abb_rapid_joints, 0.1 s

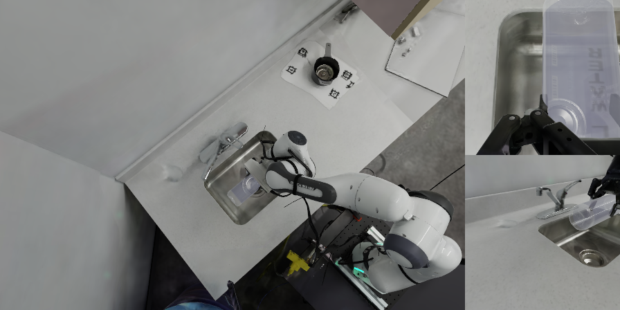R joints -22 15 29 -122 34 136 74, 570 151 72, 3 52 -86, 100 -6 0, 66. Camera 499 327 1437, 15 -14 -98, -69 -72 0
MoveAbsJ [-22.0,15.1,28.6,-122.3,34.1,135.7,74.2], vmax, fine, tool0;
g_MoveTo 65.8;

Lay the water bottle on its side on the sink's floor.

MoveAbsJ [-21.5,17.9,28.5,-122.8,34.1,139.0,72.9], vmax, fine, tool0;
g_MoveTo 26.0;
